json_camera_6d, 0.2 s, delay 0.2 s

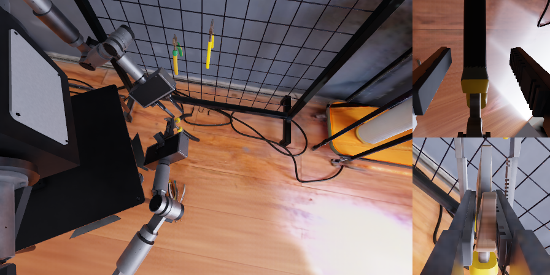R -135 -57 728, 0 -79 61, 82 -35 -45, 11. L -120 -99 778, 57 58 58, 82 -35 -45, 42. Camera 991, 3 -37 -93
{"right": {"position": [-0.135, -0.057, 0.728], "rotation": [-0.569, -0.507, -0.648, 0.823, -0.346, -0.451], "gripper": 0.011}, "left": {"position": [-0.120, -0.099, 0.778], "rotation": [0.060, -0.735, 0.676, 0.821, -0.348, -0.452], "gripper": 0.042}}

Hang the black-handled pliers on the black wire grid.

{"right": {"position": [-0.080, -0.046, 0.712], "rotation": [-0.249, -0.654, -0.714, 0.966, -0.219, -0.137], "gripper": 0.000}, "left": {"position": [-0.154, -0.072, 0.730], "rotation": [0.196, -0.649, 0.735, 0.802, -0.325, -0.501], "gripper": 0.042}}
